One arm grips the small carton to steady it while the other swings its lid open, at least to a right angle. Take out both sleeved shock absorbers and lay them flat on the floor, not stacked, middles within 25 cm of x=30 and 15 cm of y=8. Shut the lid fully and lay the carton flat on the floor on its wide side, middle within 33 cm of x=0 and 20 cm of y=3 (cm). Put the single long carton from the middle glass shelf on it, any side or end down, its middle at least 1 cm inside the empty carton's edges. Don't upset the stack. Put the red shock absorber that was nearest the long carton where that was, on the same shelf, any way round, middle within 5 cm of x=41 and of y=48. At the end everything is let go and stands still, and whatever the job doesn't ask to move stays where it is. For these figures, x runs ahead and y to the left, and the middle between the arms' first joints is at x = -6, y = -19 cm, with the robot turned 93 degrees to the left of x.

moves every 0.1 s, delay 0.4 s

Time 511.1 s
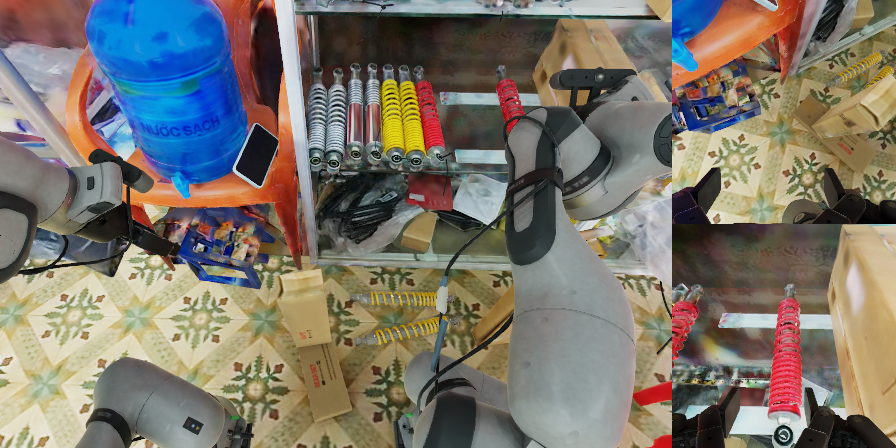C556 R602637404502562579600500497060e544618250 L416654342529593523583487446089e382643221

hold
hold
hold
hold
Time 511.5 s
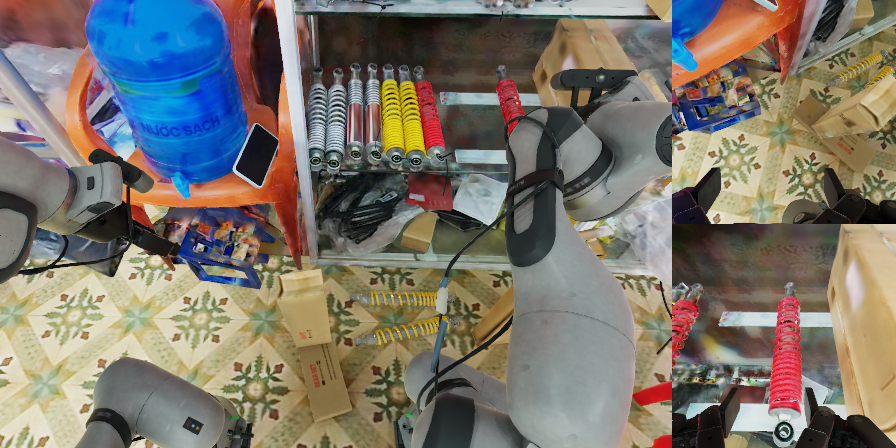C556 R602637403502562578600501497060e544618249 L416654342529593523583487446089e382643221

hold
hold
hold
hold
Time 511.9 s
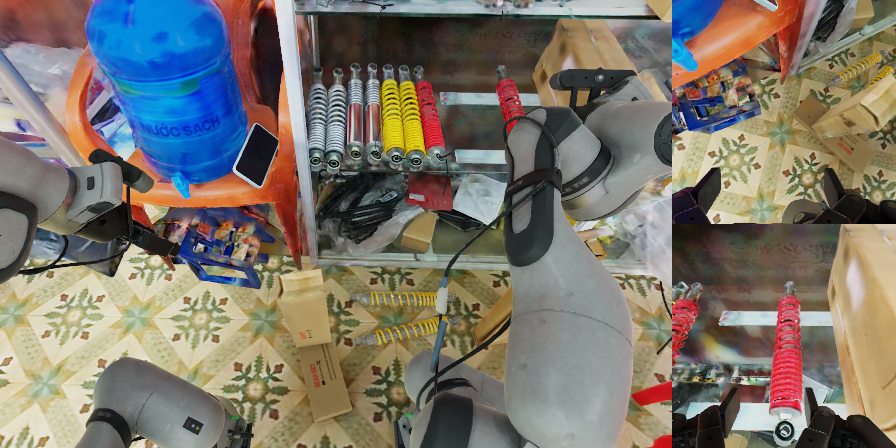C556 R602637403502562578600500496060e543618250 L416654342529593523583487446089e382643221

hold
hold
hold
hold
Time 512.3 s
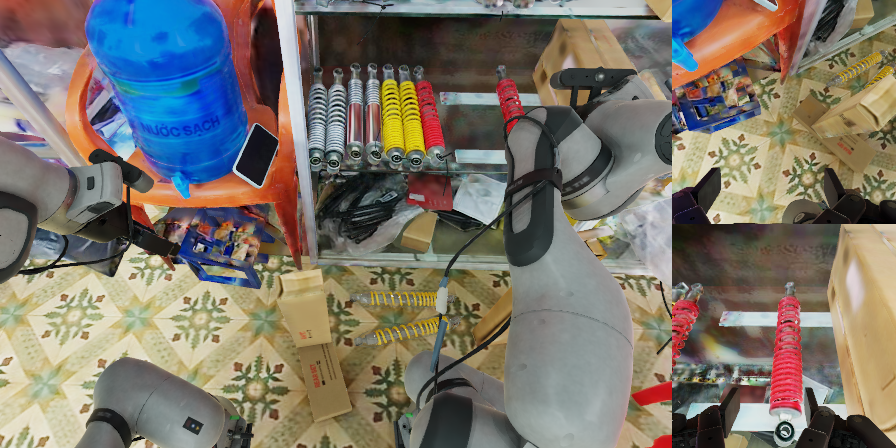C556 R602637403502562578600500497060e543618250 L416654342529593523583487446089e382643221

hold
hold
hold
hold
